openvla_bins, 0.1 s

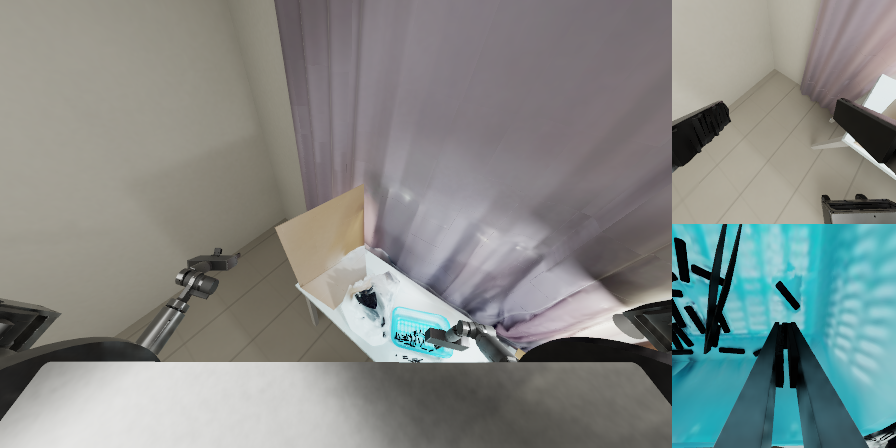R 504 609 1075, 1 66 75, 97 18 -17, 4. L -521 151 1039, 1 -11 99, 100 0 -1, 96. Base. Camera 1237, -1 -66 -75

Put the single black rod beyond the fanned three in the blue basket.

128 128 128 128 128 128 0 128 128 128 128 128 128 254 128 128 128
